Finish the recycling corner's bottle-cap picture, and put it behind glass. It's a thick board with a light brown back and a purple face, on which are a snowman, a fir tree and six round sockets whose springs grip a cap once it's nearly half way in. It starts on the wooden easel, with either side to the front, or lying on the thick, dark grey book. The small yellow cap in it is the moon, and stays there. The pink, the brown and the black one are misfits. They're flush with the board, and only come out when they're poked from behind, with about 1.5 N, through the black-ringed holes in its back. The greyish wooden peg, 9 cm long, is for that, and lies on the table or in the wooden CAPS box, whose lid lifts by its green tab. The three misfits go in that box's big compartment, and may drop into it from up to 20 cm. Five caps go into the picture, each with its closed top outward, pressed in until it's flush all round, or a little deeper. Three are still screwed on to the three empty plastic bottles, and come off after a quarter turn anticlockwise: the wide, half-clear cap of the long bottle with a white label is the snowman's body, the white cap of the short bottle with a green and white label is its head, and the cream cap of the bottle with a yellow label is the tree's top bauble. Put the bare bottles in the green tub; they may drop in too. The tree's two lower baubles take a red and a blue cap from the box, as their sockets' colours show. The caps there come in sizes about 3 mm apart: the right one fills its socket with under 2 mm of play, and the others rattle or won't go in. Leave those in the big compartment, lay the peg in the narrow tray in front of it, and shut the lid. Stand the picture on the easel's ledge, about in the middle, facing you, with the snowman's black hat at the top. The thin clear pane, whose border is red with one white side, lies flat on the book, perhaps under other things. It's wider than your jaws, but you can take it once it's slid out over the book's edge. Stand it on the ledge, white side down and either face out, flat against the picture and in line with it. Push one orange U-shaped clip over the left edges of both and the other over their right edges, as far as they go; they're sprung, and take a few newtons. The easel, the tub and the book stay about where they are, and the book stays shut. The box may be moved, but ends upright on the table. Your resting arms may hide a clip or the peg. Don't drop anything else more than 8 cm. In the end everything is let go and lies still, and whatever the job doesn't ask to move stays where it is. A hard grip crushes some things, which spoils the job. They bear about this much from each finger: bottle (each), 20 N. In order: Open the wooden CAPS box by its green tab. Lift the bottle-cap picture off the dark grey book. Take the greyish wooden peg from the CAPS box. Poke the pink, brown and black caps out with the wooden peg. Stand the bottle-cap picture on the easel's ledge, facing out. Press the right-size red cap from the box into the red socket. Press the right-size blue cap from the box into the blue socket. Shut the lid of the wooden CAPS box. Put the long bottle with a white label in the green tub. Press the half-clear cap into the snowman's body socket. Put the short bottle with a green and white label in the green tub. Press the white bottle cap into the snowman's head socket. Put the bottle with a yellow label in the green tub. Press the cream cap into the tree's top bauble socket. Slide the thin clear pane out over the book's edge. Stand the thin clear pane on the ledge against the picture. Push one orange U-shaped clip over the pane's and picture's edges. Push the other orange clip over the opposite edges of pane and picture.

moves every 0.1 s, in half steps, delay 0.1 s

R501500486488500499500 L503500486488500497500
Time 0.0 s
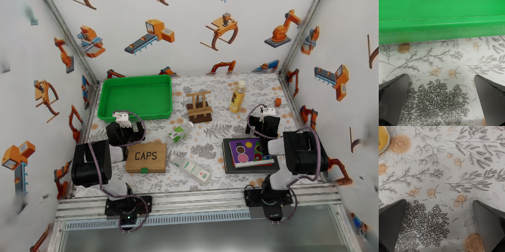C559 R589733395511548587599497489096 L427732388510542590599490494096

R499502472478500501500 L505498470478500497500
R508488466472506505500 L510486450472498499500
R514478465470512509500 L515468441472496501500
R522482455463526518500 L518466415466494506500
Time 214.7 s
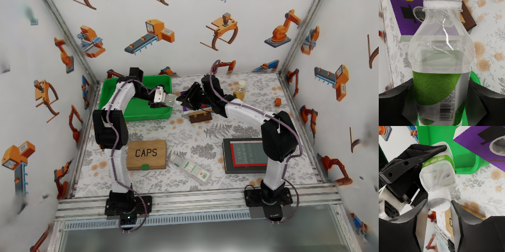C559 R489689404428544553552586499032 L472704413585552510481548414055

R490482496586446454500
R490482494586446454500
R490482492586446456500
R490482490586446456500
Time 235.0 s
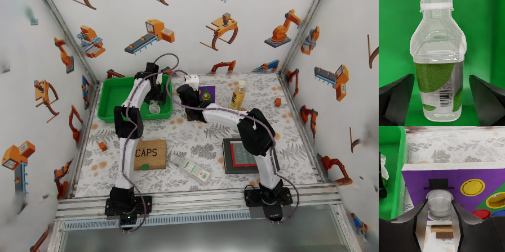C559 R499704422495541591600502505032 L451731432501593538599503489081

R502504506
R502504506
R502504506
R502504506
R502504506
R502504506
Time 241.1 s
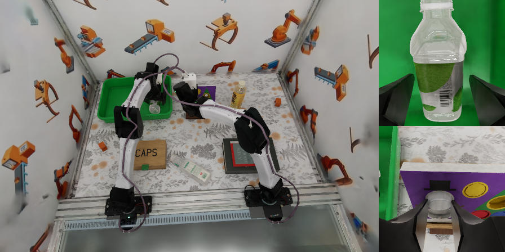C559 R499705424500547588600497502032 L451731432501593538599503489081

R502510510492508508500
R500510510493510512500
R497510512496510510500
R497510512496508506500
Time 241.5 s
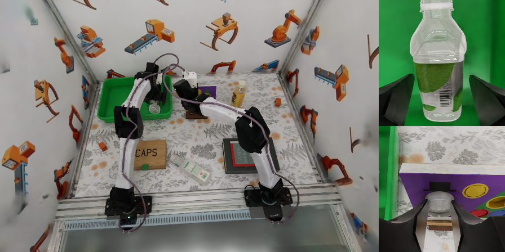C559 R499705424499551586600497502032 L451731432501593538599503489081

R495508514496506504500
R495506514496506502500
R495506514498506502500
R495506512500506504500
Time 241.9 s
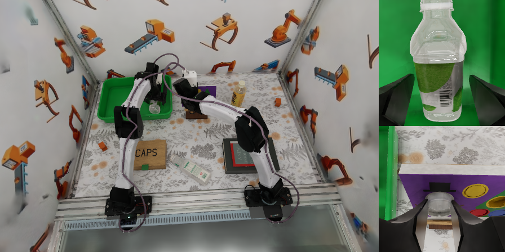C559 R499705424500553585600497502032 L451731432501593538599503489081

R495506512502506506500
R495506512502506506500
R495506512502506506500
R495506512502506504500
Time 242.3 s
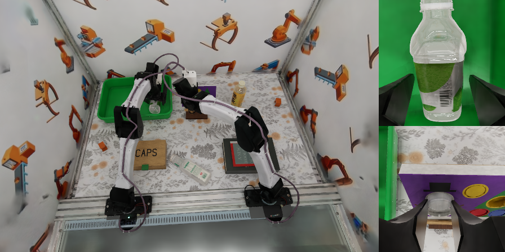C559 R499705424500554584600497502032 L451731432501593538599503489081

R496504510502504504500
R496502506
R496502506
R496502504
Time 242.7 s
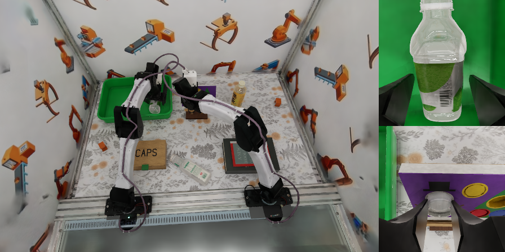C559 R499706425501554584600497500032 L451731432501593538599503489081

R496502504
R496502504
R496502504
R496502502
R498502502
R498502502
R498502502
R498502502
R498502502
R498502502
R498502500500500500514
R500500500500500500508
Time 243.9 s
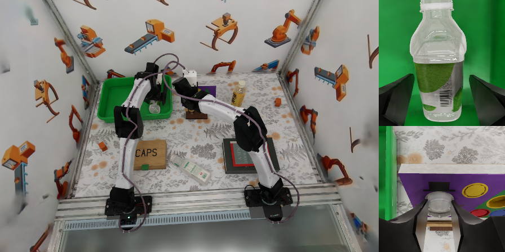C559 R499706425501554584600498500034 L451731432501593538599503489081

R500496498
R504480504
R504466502508502504500
R502460498508502504500
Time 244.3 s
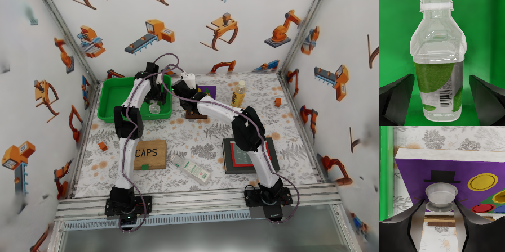C559 R499710423502557582600495501040 L451731432501593538599503489081

R502460498510502506500
R500444498512502509500
R496426498514502511500
R494420502516502511500
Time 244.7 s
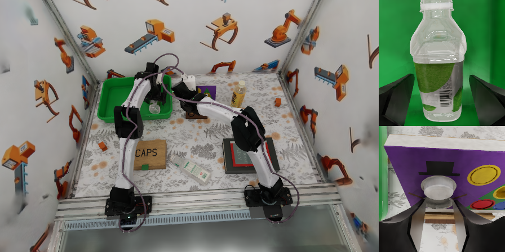C559 R500713422504559580600493501040 L451731432501593538599503489081

R496418506517502513500
R496416508517502513500
R496416510519502513500
R496414510519502513500
R496414510519502513500
R496416510517502513500
R496418510517502513500
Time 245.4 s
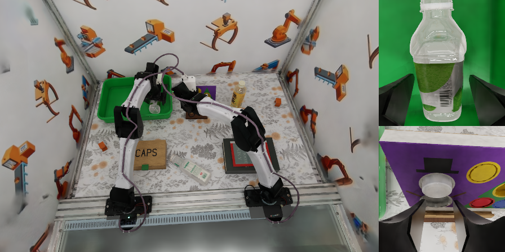C559 R500713421504560580600492501040 L451731432501593538599503489081

R496424508518502511500
R496444508514502509500
R496474504506500504500
hold
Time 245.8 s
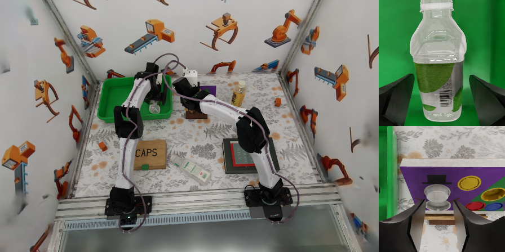C559 R500702423502553585600498499040 L451731432501593538599503489081

R496512498
R496512498
R496510498
R498510498
R498510500
R498510500
R498510500
R500512500
R500514498
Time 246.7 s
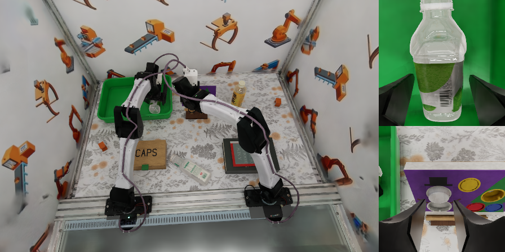C559 R500701423501553585600499499040 L451731432501593538599503489081

R500514498
R498514502498500498495
R498512506498500498495
R498510508498500498491
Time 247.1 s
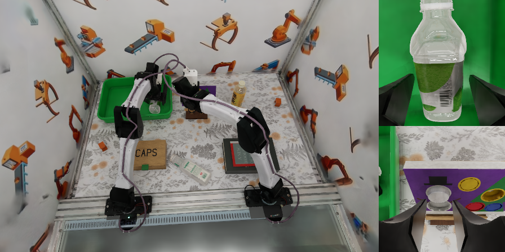C559 R500702423501553585600499499037 L451731432501593538599503489081

R500508508498500500491
R502508506500500500491
R504510508500500500491
R504510508500500500491
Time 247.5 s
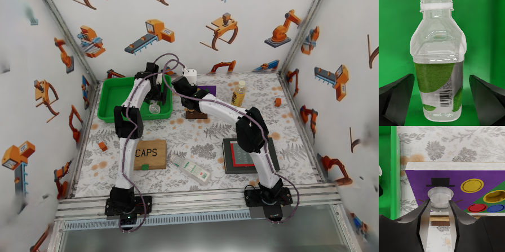C559 R499702423501553585600499499024 L451731432501593538599503489081

R504512510500500500491
R501512512500500500491
R501512512500500498493
R501512514500500500495
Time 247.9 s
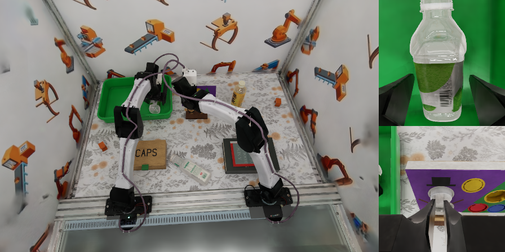C559 R499703423501554584600498500010 L451731432501593538599503489081

R503508516500500500495
R505506516502500500495
R507506518
R509508518
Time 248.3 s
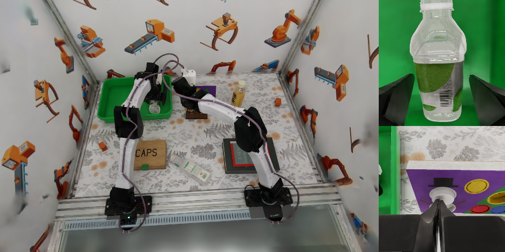C559 R498704424501554584600498500000 L451731432501593538599503489081

R509508520
R507508520
R505506520
R505504520
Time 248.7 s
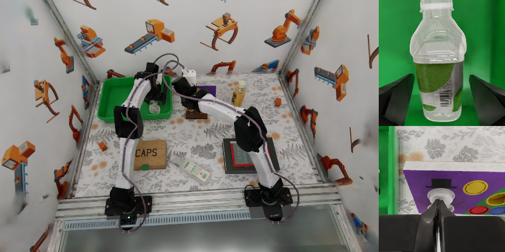C559 R499705424501555584600497501000 L451731432501593538599503489081

R505504520
R505504518
R505504518
R505504518
R505502516
R503500512
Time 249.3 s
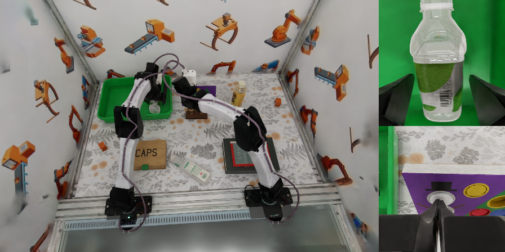C559 R499705426501554584600498501000 L451731432501593538599503489081

R502498506
R502496506
R502496506
R502496506
R502496504
R502496504
R502496504
R502496504
R502496504
R502498504
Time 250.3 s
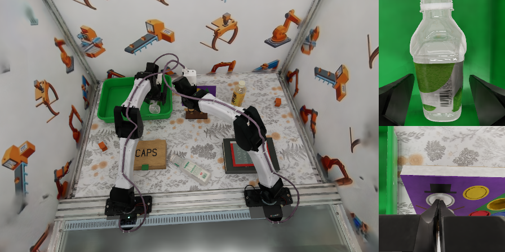C559 R499705426501554584600498501000 L451731432501593538599503489081

hold
hold
hold
hold
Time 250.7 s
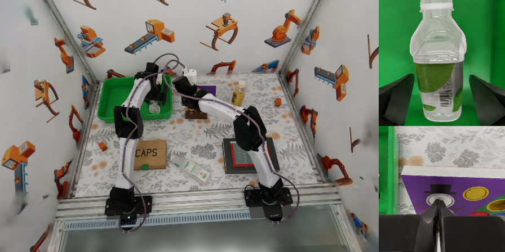C559 R499705427500554584600498501000 L451731432501593538599503489081

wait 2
R501490480
R500480460500502498500
R506482450499492478500 L500482496
R511484438500480460500 L498466492498500500500
R517484437499468440534 L495452484498506502500
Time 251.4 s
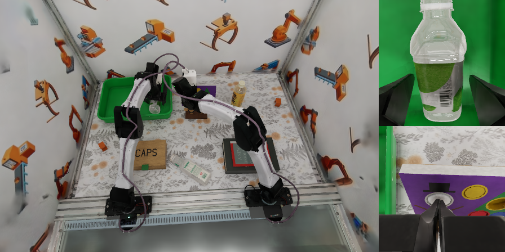C559 R500706426503553585600494500000 L451730432501592538599503489081

R515478435501458430534 L491446474496514504500
R509470438504450424521 L488458453490524508500
R511470440504448418500 L487446445490532508500
R510474446504446416500 L489434439492536508500
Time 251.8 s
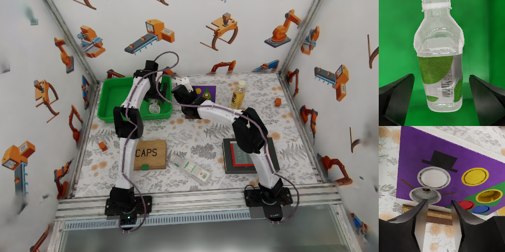C559 R503711420505553585591462518033 L450727431501593537599505484081

R512478449504448414500 L489428437494538506500
R512482451504448414500 L487430431494540506500
R510482450504448414500 L485438429494544506500
R510480452504448416500 L484444423492548508500
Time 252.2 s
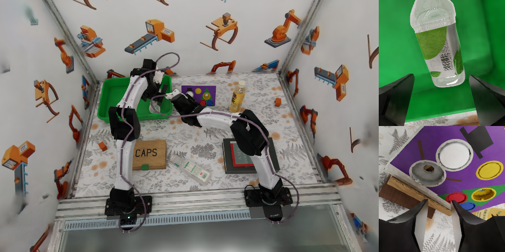C559 R506716415506551586561430537033 L449720424504594535594508468081

R508480454506450418500 L482446419492552508500
R506484460505456428500 L478446407494560508500
R506488464503462438500 L475444393494568508500
R503490480502472456500 L474446377496574508500
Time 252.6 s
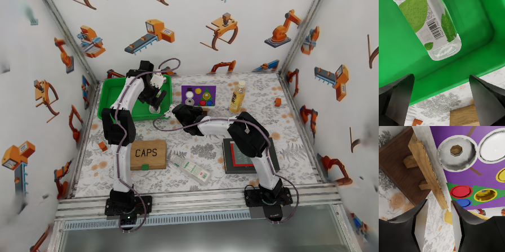C559 R509722410507549587521414546033 L447715414508595530584510446081

R504498496499480470500 L476448371498578506500
R500494500499486482500 L482462375498564502500
R498500496497490488500 L485472387498550500500
R498508492494492490500 L491484426498530498500
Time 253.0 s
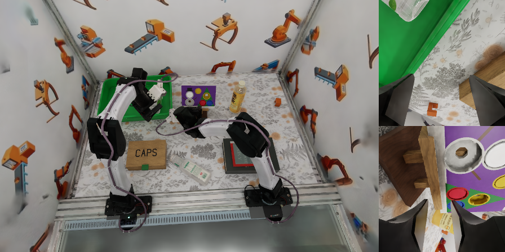C559 R510722411506546589506411545033 L443709395513596524562511422081

R496514490492492490500 L496492458498518498500
R493516486492492492500 L497494480498512496500
R493516484490492492500 L497496482496508496500
R491516482490492492500 L497496482496506496500
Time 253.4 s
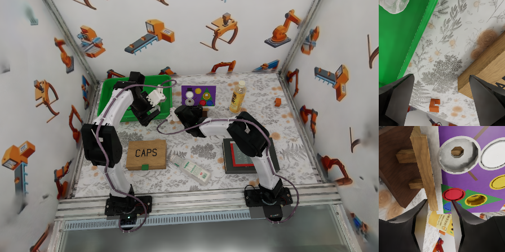C559 R511721413507545589505411544033 L443708390515596523555511417081

R491516482490492492500 L499496480496504498500
R491516482490492492500 L499496480
R491516482490492494500 L499494484
R491516482490492494500 L498492490
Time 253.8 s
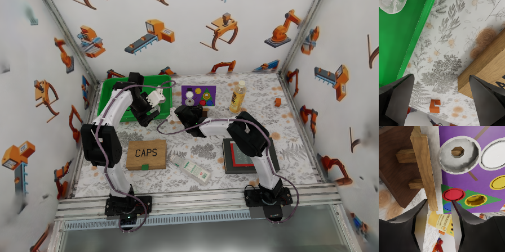C559 R511721413506545589505411544033 L443708389517596522554510416081

R495514484492494494500 L498496490
R497512486494496494500 L498500492
R496508490496496496500 L500502494
R498506492 L500502496
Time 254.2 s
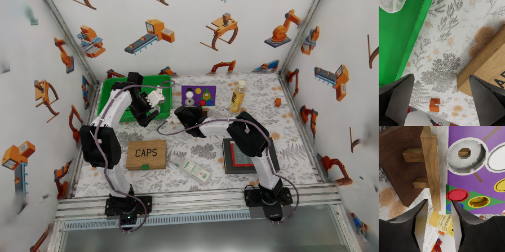C559 R510723412506547588502412547033 L443707388517596522553510416081

R500502496
R502502498
hold
hold
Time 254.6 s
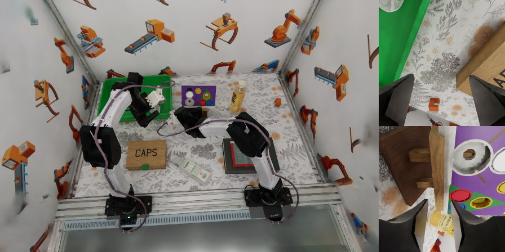C559 R510724411505548587500412548033 L443707388517596522553509416081

hold
R500496500
R500496500
R500498506
R497500512504502500500
R497502514
R497504518
R497504522506502502500
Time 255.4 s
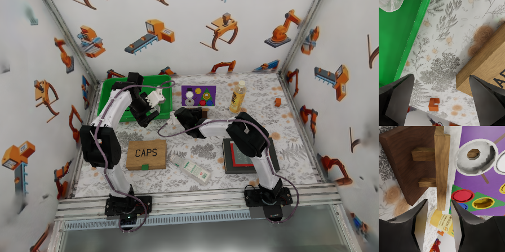C559 R511725410506549587499413549033 L443707388517596522553509416081

R495500524506502502500
R495498526506502504500
R495496528506502504500
R493490528508502506500
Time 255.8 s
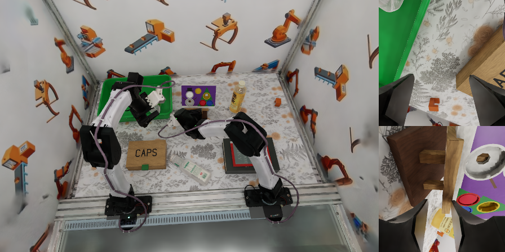C559 R510727411506549587496413549033 L443707388517596522553509416081

R493486528508502508500
R493484526508502508500
R493484526508502508500
R493484526508502508500
R493484526508502508500
R495484524508502508500
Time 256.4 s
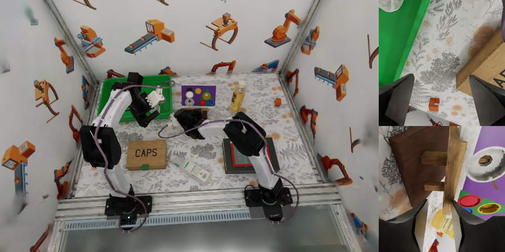C559 R510728411506549587496413549033 L443707388517596522553509416081

R495486520506502508500
R500492508
R496502496
R496508490
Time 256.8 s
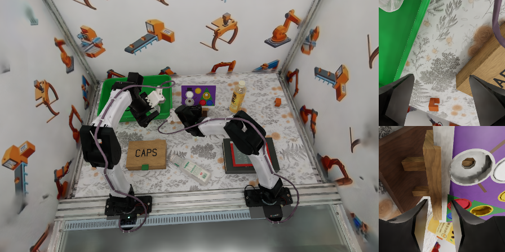C559 R510725416505546589501411546033 L443707388517596522553509416081

R498508492
R500508492
R502508492
R502508492
R502508492
R502508492
R502506494
R504506494
R504506496
R504504498
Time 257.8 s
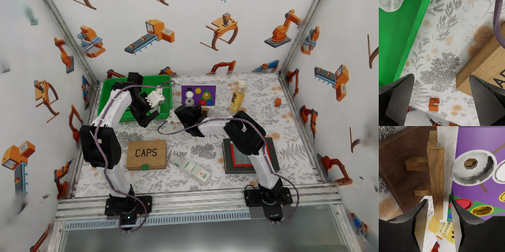C559 R510725415505546589500411546033 L443707388517596522553509416081

R502504498
R502502498
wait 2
R500500500500502502495
R500500500500502502495
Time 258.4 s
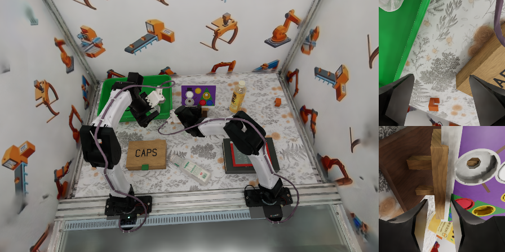C559 R510726415506547588499412547033 L443707388517596522553509416081

R500500500502500502492
R500498502502500500492
R500498502502500500492
R498494504502500502492
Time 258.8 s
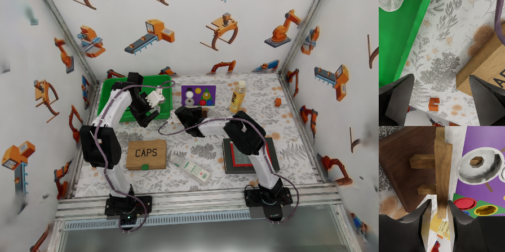C559 R510726414506547588499412547022 L443707388517596522553509416081

R498494502502500502492
R498496502500500500492
R498500500500498500494
R498500500498498500494
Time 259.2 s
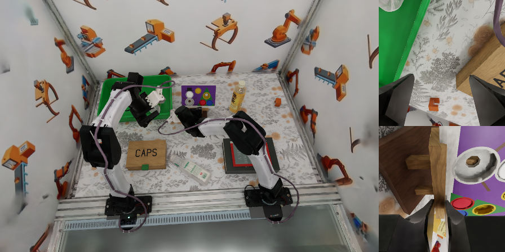C559 R510726415506546589500411546014 L443707388517596522553509416081

R498500500498498500495
R498500500498498500495
R498500500498500500506
hold
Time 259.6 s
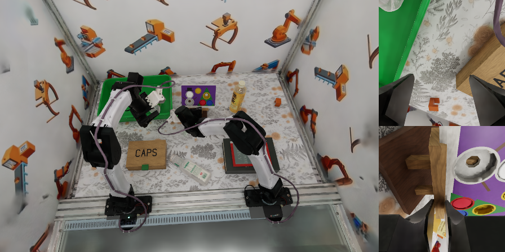C559 R510726415506546589500411546014 L443707388517596522553509416081

hold
hold
R506502494498496498500
R515504489498492496500
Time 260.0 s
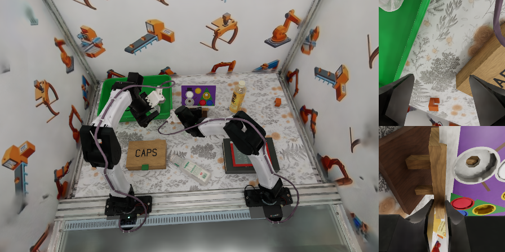C559 R510726415506546588500411546014 L443707388517596522553509416081

R517504485500488496500
R519504483498488496500
R519504483498488494500
R519506483496490494500
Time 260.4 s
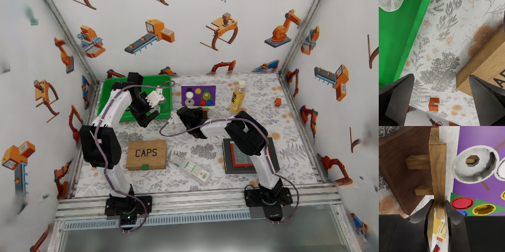C559 R511726414502545589499411545014 L443707388517596522553509416081

R523506481496490494500
R523506481496490494500
R525506481496490492500
R525506481496492492500
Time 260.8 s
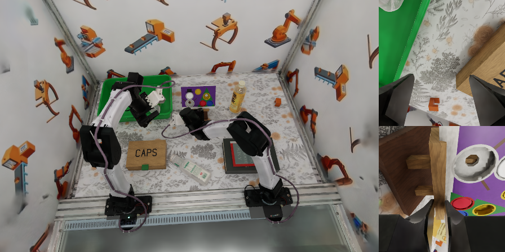C559 R511726413497545589498411545014 L443707388517596522553509416081

R525506481496492492500
R527506479496492492500
R527506479496492492500
R529506479496492490500
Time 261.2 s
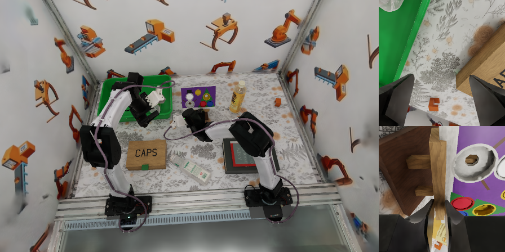C559 R512726412492545589496411545014 L443707388517596522553509416081

R531506479496492490500
R533508479496490490500
R533508479496492490500
R529508481496494490500
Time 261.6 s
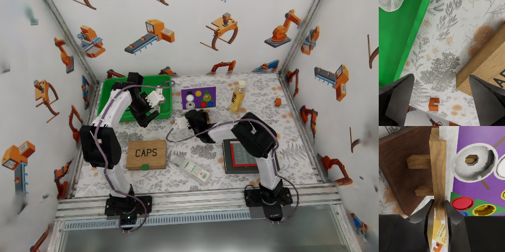C559 R512725410488546588495411545014 L443707388517596522553509416081

R521504485498496490500
R515500487500496492500
R517500489500496492500
R519500489500498492500
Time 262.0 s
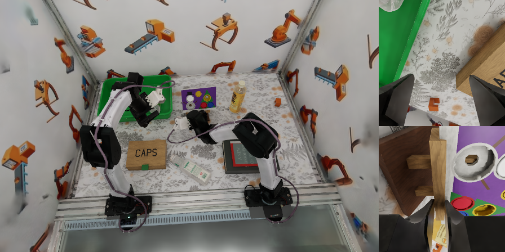C559 R513725409486545588494411545014 L443707388517596522553509416081

R521500489498498490500
R520500491498500490500
R521500489498500490500
R520500491498500490500
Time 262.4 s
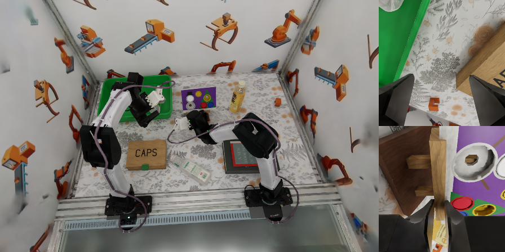C559 R513725409486545588494411545014 L443707388517596522553509416081

R518500491498498492500
R516500493500500492500
R512500497500500492500
R510500500500502492500
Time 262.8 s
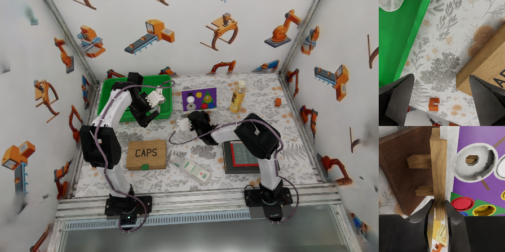C559 R514725408484546587493411545014 L443707388517596522553509416081

R510500500500502492500
R508500500502502494500
R506500500502502494500
R508498502
R508500502
R508498502
R506498500
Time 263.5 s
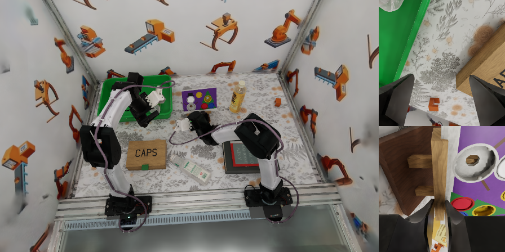C559 R514726408484546587491411545014 L443707388517596522553509416081

R506498500
R506500500
R506498502
R504498502
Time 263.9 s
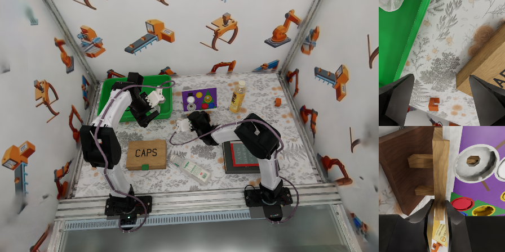C559 R514726408485546587490411545015 L443707388517596522553509416081

hold
hold
R502500500500502500518
R502500500500500500518
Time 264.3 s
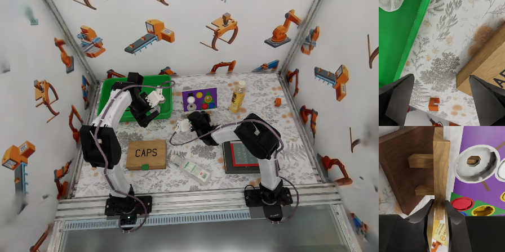C559 R515726407487546588488412545018 L443707388517596522553509416081

R492498502500498508511
R474490509501494520500
R474486505501494520500
R474484501501494520500
